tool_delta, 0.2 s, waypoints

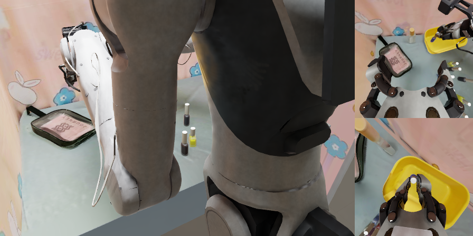R -203 495 972, -57 79 22, 36 0 93, 15. L -265 370 760, -28 59 76, 93 -3 37, 121. Camera 582, 0 57 82, 100 -1 0

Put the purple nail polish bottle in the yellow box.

R496498505500500500485
